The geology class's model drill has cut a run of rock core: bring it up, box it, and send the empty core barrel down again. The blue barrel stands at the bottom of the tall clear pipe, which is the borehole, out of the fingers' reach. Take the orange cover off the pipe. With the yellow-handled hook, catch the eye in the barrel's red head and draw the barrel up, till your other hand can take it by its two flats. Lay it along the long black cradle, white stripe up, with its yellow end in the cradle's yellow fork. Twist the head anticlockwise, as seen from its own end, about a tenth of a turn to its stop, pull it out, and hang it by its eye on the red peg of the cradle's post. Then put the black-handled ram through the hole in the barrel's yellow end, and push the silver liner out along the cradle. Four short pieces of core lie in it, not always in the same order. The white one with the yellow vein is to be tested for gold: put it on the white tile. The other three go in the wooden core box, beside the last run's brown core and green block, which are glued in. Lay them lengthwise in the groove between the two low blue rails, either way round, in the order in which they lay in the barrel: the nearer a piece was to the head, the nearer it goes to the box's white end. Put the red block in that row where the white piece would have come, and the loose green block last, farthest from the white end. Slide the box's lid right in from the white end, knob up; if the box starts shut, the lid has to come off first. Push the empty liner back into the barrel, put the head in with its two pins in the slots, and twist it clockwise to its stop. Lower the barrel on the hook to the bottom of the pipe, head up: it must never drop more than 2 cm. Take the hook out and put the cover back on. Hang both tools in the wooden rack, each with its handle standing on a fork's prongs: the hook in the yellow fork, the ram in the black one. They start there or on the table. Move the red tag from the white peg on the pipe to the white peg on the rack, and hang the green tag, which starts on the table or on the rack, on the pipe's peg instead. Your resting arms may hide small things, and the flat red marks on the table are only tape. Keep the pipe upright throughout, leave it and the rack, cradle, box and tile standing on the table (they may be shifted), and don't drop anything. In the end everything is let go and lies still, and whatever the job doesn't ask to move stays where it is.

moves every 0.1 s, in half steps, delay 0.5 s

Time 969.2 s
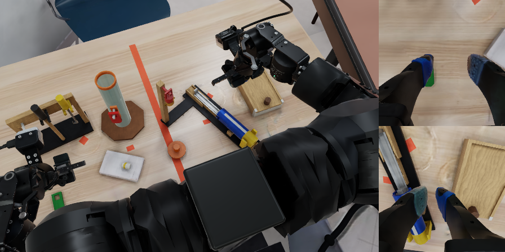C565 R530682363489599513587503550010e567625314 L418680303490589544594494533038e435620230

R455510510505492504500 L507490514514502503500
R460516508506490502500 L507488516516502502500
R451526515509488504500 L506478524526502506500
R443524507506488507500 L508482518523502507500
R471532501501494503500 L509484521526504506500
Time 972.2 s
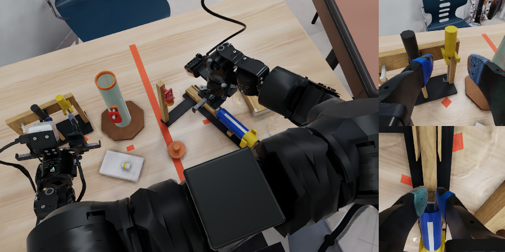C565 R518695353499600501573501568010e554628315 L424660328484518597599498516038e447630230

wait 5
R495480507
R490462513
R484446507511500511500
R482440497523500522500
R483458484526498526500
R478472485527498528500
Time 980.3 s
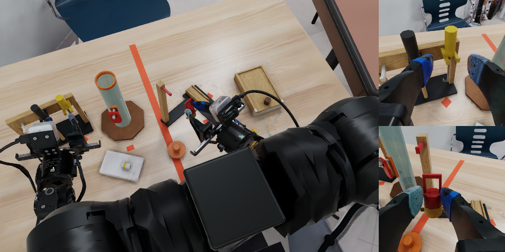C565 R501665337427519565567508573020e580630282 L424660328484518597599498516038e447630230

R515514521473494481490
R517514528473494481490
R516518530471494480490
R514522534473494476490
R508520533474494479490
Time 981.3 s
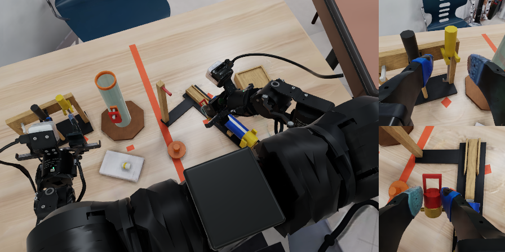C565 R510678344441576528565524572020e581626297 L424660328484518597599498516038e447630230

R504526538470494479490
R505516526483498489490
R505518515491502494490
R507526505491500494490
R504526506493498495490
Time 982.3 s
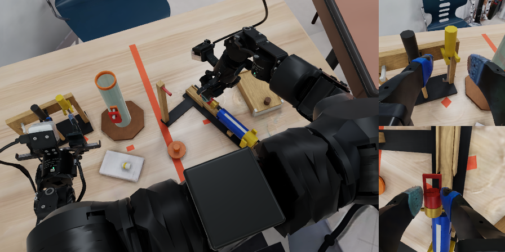C565 R512691356466593487568534565020e557626318 L424660328484518597599498516038e447630230

R498512499
R497506501
R497502501
R497498503
R495498502
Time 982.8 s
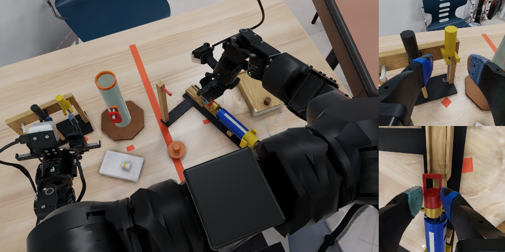C565 R513695357468594485569534564020e552625319 L424660328484518597599498516038e447630230

R495498502
R495498502
hold
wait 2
R503498499
R506498496499502502490
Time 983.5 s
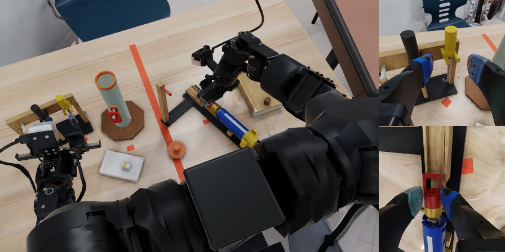C565 R513696356468594485569534564020e552625319 L424660328484518597599498516038e447630230

R512500492499504502490
R516504487499506502490
R513504488
R512502492
R511502494
R510502496
R512502492
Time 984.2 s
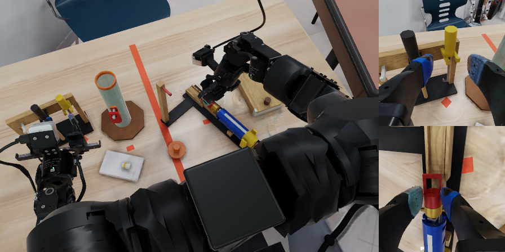C565 R514696356467593486568534565020e553626318 L424660328484518597599498516038e447630230

R513500490
R512500492
R509500493
R509500493
R509502495506502491490
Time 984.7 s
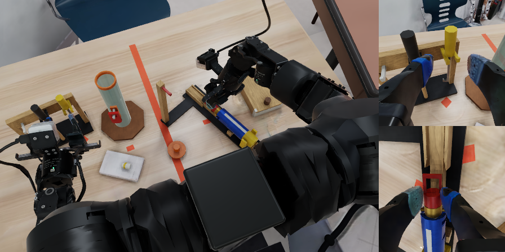C565 R516696354466593486568534564020e557627316 L424660328484518597599498516038e447630230

R507502499512502486490
R503500499518500481490
R503500497522500477490
R499500497523500475490
R498500495524500473490
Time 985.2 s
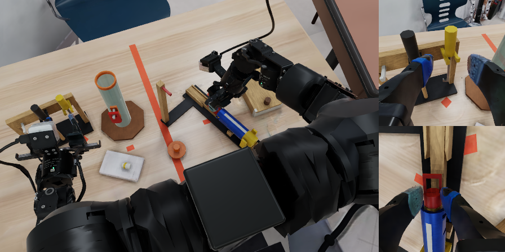C565 R517696352467593487569533564020e560627315 L424660328484518597599498516038e447630230

R500500496526500474490
R499500497525498476490
R499500497523500475490
R499500497523500475490
R503500497521500474490
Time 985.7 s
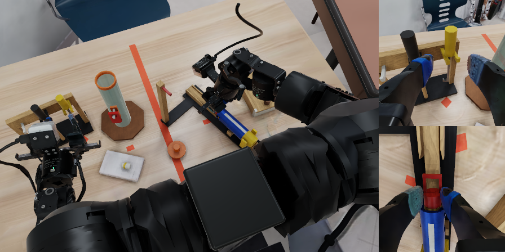C565 R518696352486599506574507567020e561629313 L424660328484518597599498516038e447630230

R505502498522500472490
R503502499520502478490
R501502498516502483490
R503500499508502490490
Re497508490
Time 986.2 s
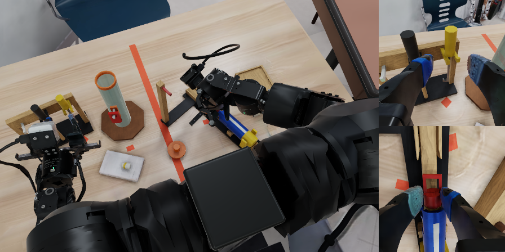C565 R517695352509596528571474565020e557630312 L424660328484518597599498516038e447630230

Re500506489
hold
hold
hold
L498504516
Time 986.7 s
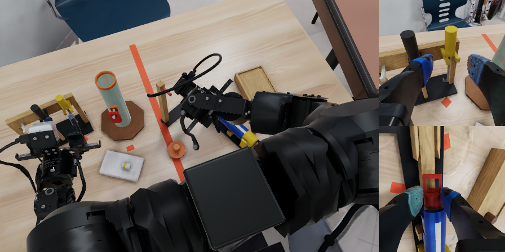C565 R517694352522589541566455561020e552632312 L424660328484518597599498516038e447630230

L496506531
R502500501500500500514 L495506543
R502500501500500500507 L492508546
R502500501500500500514 L493506538498502499500
R503502499500500500508 L495504528
R499484493493500506506e514504493 L498502514
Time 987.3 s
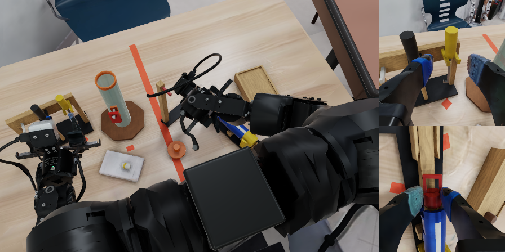C565 R517694352523588541566455560020e551632311 L424660329484518597599498517038e447631231

R496466488487500512500e526500495 L502502505
R508460480480502518507 L502504501500500500462
R520468471476502516506 L502502501500500500462
R520482478484500508500 L502500501500500500477
R516486483486500507509 L499500502500500500485
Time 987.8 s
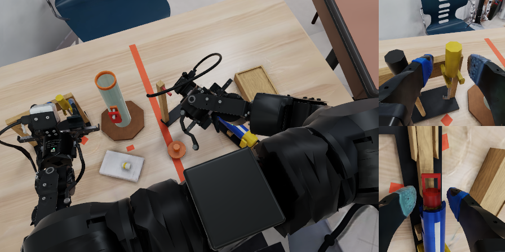C565 R517694352522589540566456561036e552632311 L422661338485518597599498516038e447634239

R518486481484500508509 L500500500500500500485
R524486488485502505505 L500498500500500500485
R517490490488502504500e524480514
R510494491492500503500e519478516
R512492498497498501506
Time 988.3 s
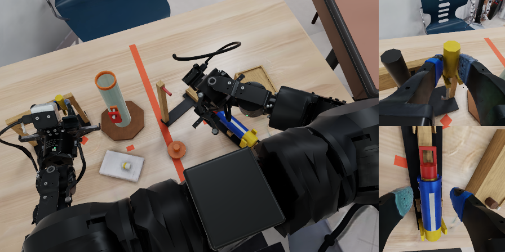C565 R521687347513596525571473565044e561631310 L422662338485519597599498516015e447634240

R509492495494500504506
R509492493492500503500
R512492496492500503500
R511494494492500503500e516478515
R507496499e511480515
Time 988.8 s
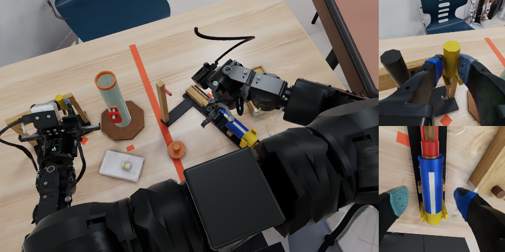C565 R525685343510599513573484567052e566627311 L422662339485519597599498516015e447634240

R502496505
R499498502
R500500500
hold
hold
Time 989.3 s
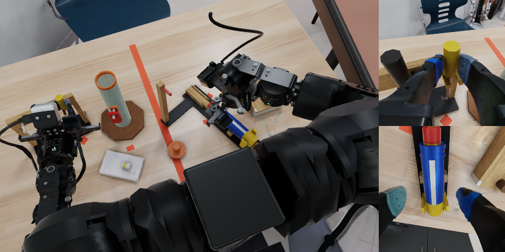C565 R528684341507600505573491567056e570625312 L422662339485519597599498516015e447634240

R500518500
R498534499
R500528496
R500526494
R500526500
R500526496e495496507
R500520496e497494507
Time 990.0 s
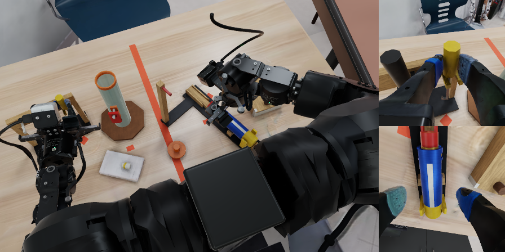C565 R527685342506600507573491567056e570624313 L422662339485519597599498516016e447634240

R502512501
R500512504
R499514502
R498516499
R499512497
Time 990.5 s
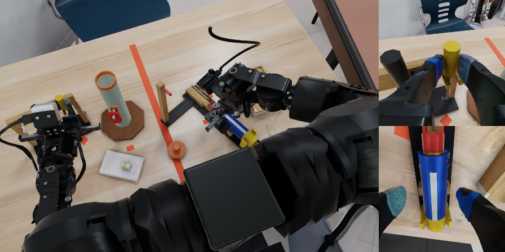C565 R527692341506600506573492568056e568625313 L422662339485519597599498516016e447634240

R498508495
R500504496
R499502497497498501460
R499502497497498501460
R498502499499500502460
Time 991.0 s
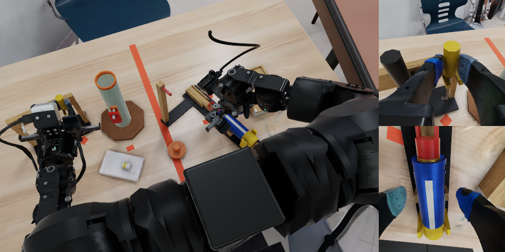C565 R527695342506600507574491567056e567626313 L422662339485519597599498516016e447634240

R499500497500500500468
R501502498500500500468
R499502497499500502468
hold
hold
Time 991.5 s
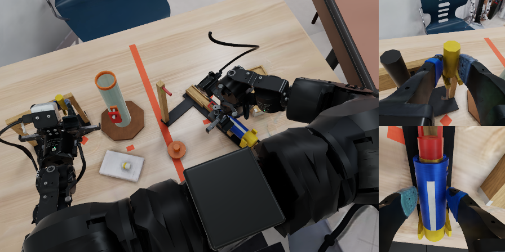C565 R527695342506600506573491568033e567626313 L422662339485519597599498516016e447634240

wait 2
R500490504
R501478509
R501462507
R500450506
R494438510
R494432509
R475420509507494514490
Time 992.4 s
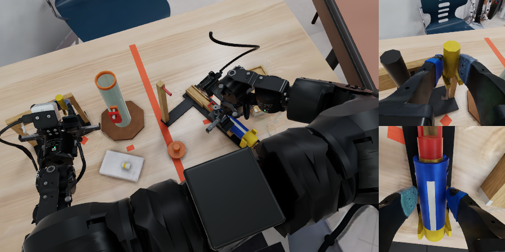C565 R527695342506600506573492568033e567626313 L422662339485519597599498516016e447634240

R455410510512490524490e525462519
R442406511515488532490e521462517
R438408514519486533490
R439410508516486535490
R436408509518486535490
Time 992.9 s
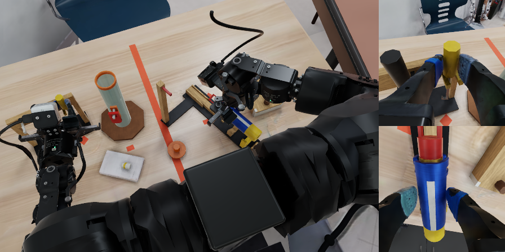C565 R527683342505600505572493569033e571622315 L422662339485519597599498516016e447634240

R438408509520486536490
R437408507517484537490
R438406509518484535490
R437404511518486535490e493484517
R434414508517486537490e490490513
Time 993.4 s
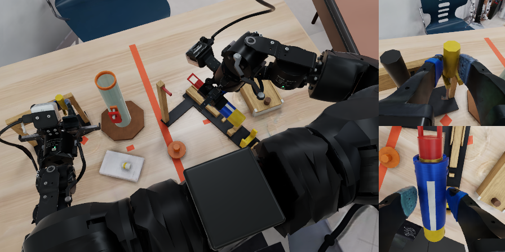C565 R513662343477596515565504576033e575616317 L422662339485519597599498516016e447634240

R437424507520484536490
R439442506518484535490
R439452506516486536490
R441462507514486536490
R442468509516486535490
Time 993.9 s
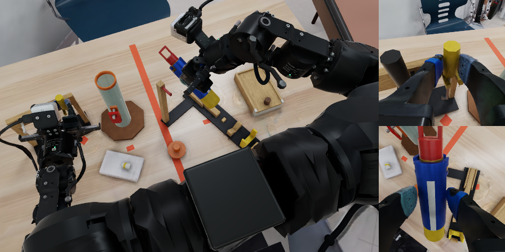C565 R497641344447582522553512584033e574614319 L422662339485519597599498516016e447634240

R441474507516488535490
R439480501514486536490
R440484499514486534490
R441482502514486534490
R440480504514486536490
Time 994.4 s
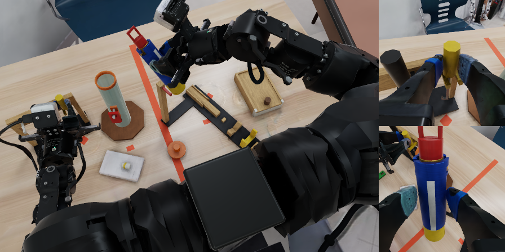C565 R482630345421558522536514592033e571617319 L422662339485519597599498516016e447634240

R445484504513488533490e455526493
R464490503507492520490e468518494
R470486505506494517490
R470480510509494521490
R470480505507492520490
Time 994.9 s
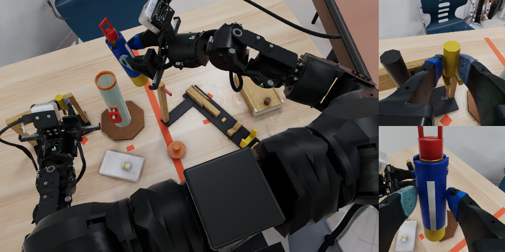C565 R467626346406528517521510597033e565623317 L422662339485519597599498516016e447634240

R475484503507494516490
R482486501506496511490
R489492500503498508490
R493496501503498508490
R494500500503498508490
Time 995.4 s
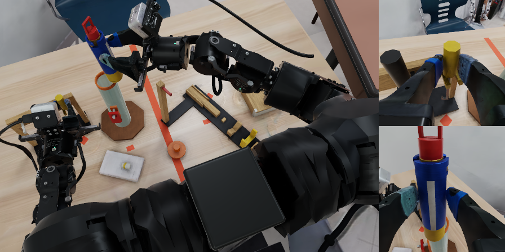C565 R457626347401510511512505599033e557627316 L422662339485519597599498516016e447634240

R492504499
R492502499
R494494498
R496490499
R496488499
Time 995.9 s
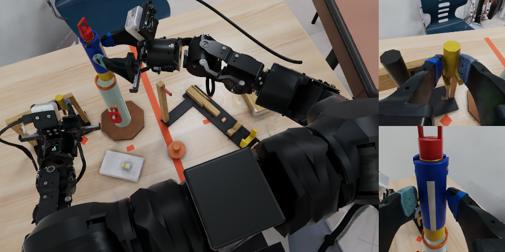C565 R454626347400503509509503600033e554627316 L422662339485519597599498516016e447634240

R496486499
R496486499
R496486499
R498488499
R498490499
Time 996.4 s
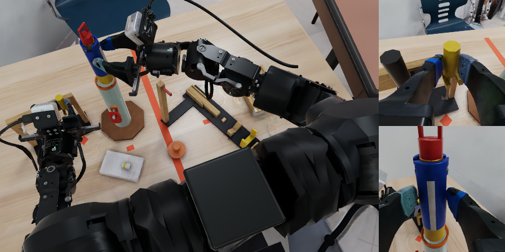C565 R454629347400503509509503600033e553628316 L422662339485519597599498516016e447634240

R500494500
R500496500
hold
hold
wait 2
R499504502 L494492498
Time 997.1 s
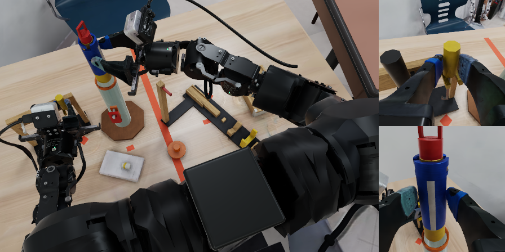C565 R453628347400501508509502600033e553628316 L422662339485519597599498516016e447634240

R499508504 L489482496
R499520504 L491480496
R498526499501500496490 L494480498
R499534497 L507486483
R500536496 L513490467
R499544497 L526490450
R499548497 L534484443
R499534497 L524486462500502500490
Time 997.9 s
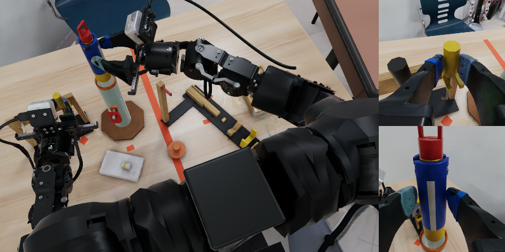C565 R453629348400500509509502600033e552628316 L422659338486519597599497515016e446633238

R501524498 L523468486500508500490
R500518496 L525442497502512501490
R500522496 L530428499504516501490
R500520496 L520454497502510501490
R499512497 L522452500502510501490
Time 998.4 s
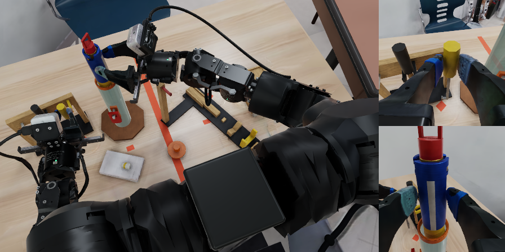C565 R453636347400501509509501600033e551629315 L427656329486520597599497515016e446630229

R500508496 L530444499498514499490
R500506496 L533428503501516503490
R501506496 L523450501501510503490e493490497
R501506496 L523450501502510501490e494492500
R501506498 L526442500500512500490
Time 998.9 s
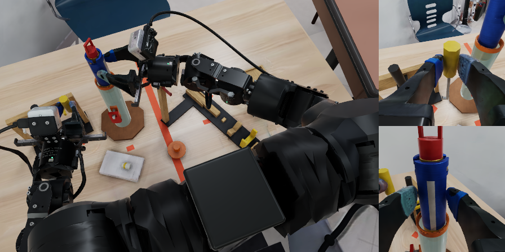C565 R453639347400501509509501600033e550630314 L433644328495519598600497506016e443625225

R501504498 L532426502502516501490
L523446503502512501490
L523444503503512503490
L526438500501514503490
L530422501505516504490
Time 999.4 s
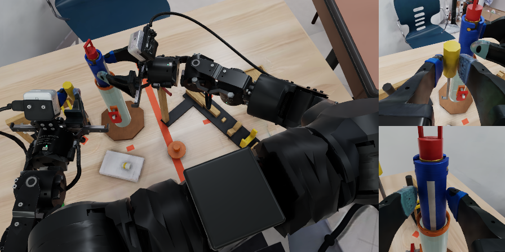C565 R453640347400502509509502600033e550630314 L440631329505520598600496496016e440621225

L521448502503510503490
L520448504504510501490
L526442504500514500490
L530426506505516504490
L519448506505510504490
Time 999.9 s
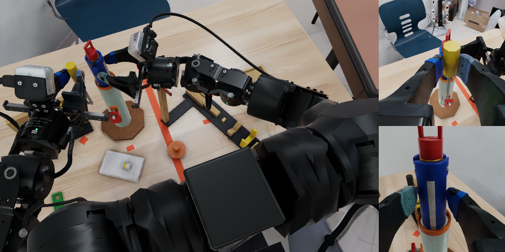C565 R453640347400502508508502600033e550630314 L446617330516520597599496484016e435617227

L516472524503514503490
L518490540500516500490
L511488543500514500490e498522564
L512490535500512500490e505526556
L508488529503508499490
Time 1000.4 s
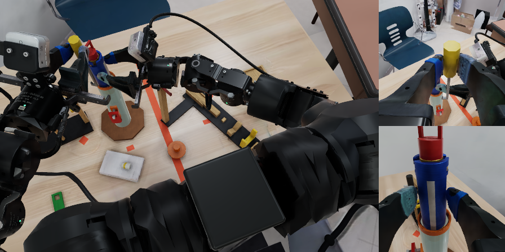C565 R453640347400502508508502600033e550630314 L452602332527518595596497473016e429614234

L507492525503508499490
L504496517
L497500512
L493500512500502500490
L491500516
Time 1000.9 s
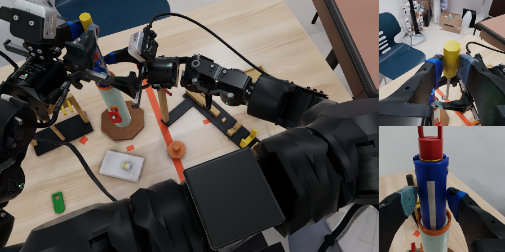C565 R453640347400502508508502600033e550630314 L457599340538519590592497461016e428616246

Re501494507 L491498516500502500490
Re501494507 L492500514
R499496502 L494500509e507510514
R499496502 L499500504e507510509
R499496502
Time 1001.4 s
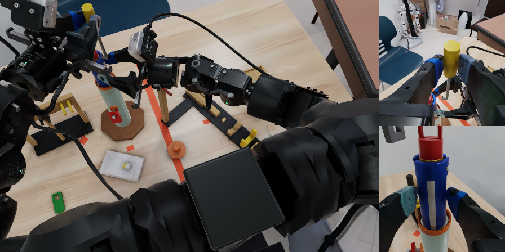C565 R453640347400502508508502600033e550630314 L457598344542518589591498458016e428617250

R499496502
hold
hold
hold
hold
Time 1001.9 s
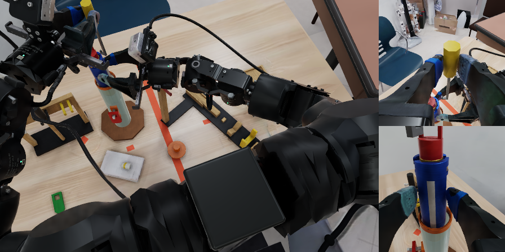C565 R453640347400502508508502600033e551629315 L457599346543519588590498457016e429619253

hold
L491500501
L484498502
L477498504
L476498506500502500490
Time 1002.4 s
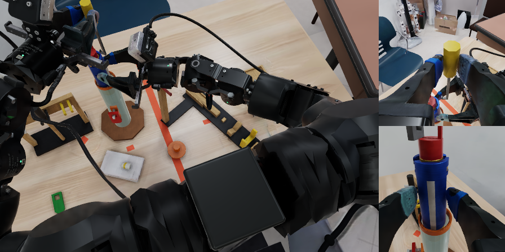C565 R453640347400502508508502600033e551629315 L457598346543518588590497457016e429619253

L475500507
L477498508
L487496506
L490496503e505508509
L490498503e507510509
L494496504
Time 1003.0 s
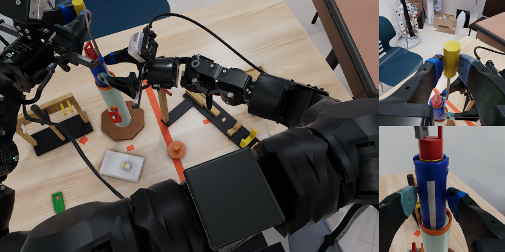C565 R453640347400502508508502600033e551629315 L453599347544519588590497456016e429618253

L497498503
L500492500
L500486500
L502486501
L502488501
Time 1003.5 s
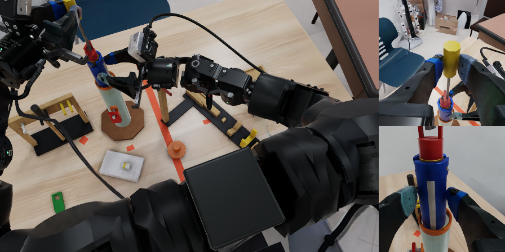C565 R453640347400502508508502600033e551629315 L450598348544518588590498456016e429619254

L503494499
L503496499e506506507
Le506506507
hold
hold
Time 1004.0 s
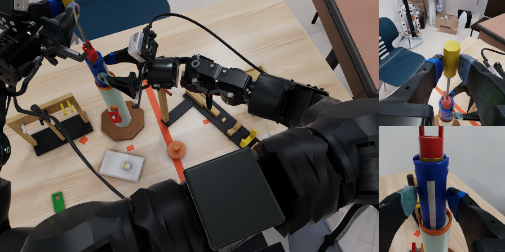C565 R453640347400502508508502600033e551629315 L449597348543519588590498456016e429619255

hold
R500500500500500500524
R500500500500500500524
R500502500500500500520
R500506500 L500494500
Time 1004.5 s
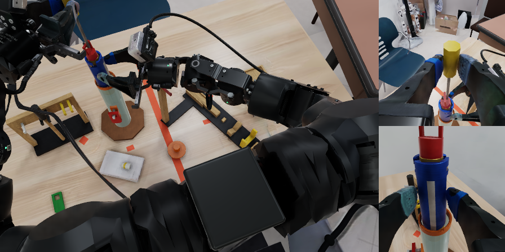C565 R453640347400502508508502600033e551629315 L449596349544519588590497456016e429619256

R501506498 L500494500
R501504498 L500494500
L500496500
L500496500
hold
hold
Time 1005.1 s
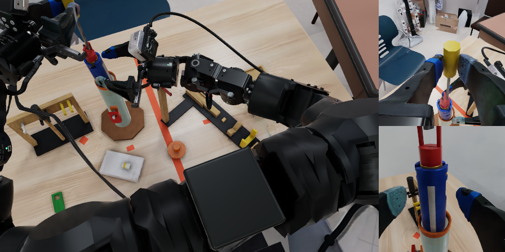C565 R453639347400500508508502600056e551629315 L449597349543520588590497456016e429619256

hold
R529498499
R559494498
R571504501 L504510500
R566508496499502502500 L509520499
R537506493 L511542500
R512504496 L511554500
R500496496 L508570501
L504578501
L500584500
